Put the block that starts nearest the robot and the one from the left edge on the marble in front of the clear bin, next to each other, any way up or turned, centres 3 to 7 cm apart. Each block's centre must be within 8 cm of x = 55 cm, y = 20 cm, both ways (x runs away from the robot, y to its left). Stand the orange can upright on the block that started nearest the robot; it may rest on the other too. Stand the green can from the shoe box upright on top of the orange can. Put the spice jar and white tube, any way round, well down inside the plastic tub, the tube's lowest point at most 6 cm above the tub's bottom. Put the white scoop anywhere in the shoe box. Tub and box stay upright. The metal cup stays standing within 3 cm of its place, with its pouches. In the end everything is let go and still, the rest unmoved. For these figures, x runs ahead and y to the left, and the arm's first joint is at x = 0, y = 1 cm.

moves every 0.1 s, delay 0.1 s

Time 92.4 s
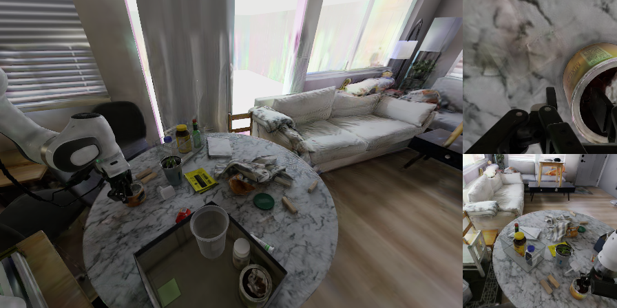C535 R399642369500600501493499600037e371488301

hold
hold
R500500500500499501464
R500500500500499501464
R501500500500499500467
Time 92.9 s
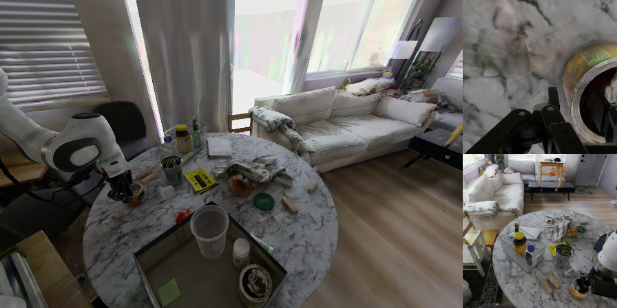C535 R399642369500600501493499600023e371488301

R501500500500499500477
R501500499500499500486
hold
hold
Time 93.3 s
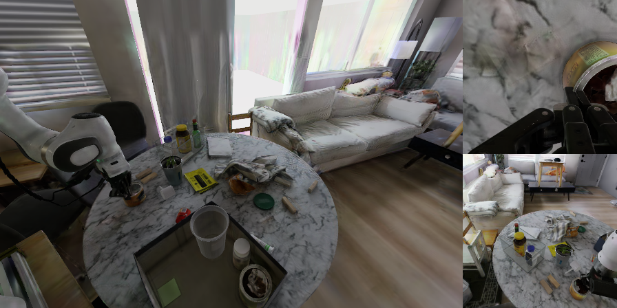C535 R399642369500600501493499600004e371488301

hold
hold
hold
hold
hold
